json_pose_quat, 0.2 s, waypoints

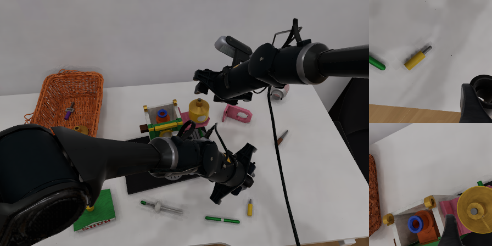R 449 -112 224, 51 36 -78, -11 -87 -48, 47. L 258 -175 122, 12 -55 -83, 59 -63 50, 27. Camera 8 -5 695, 60 -7 -80, -11 -99 0
{"right": {"position": [0.449, -0.112, 0.224], "rotation": [0.225, -0.936, 0.119, -0.244], "gripper": 0.047}, "left": {"position": [0.258, -0.175, 0.122], "rotation": [0.290, 0.903, 0.315, -0.036], "gripper": 0.027}}

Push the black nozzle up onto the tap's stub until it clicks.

{"right": {"position": [0.412, -0.100, 0.176], "rotation": [0.240, -0.955, 0.158, -0.067], "gripper": 0.046}, "left": {"position": [0.275, -0.125, 0.109], "rotation": [0.294, 0.927, 0.198, 0.125], "gripper": 0.000}}
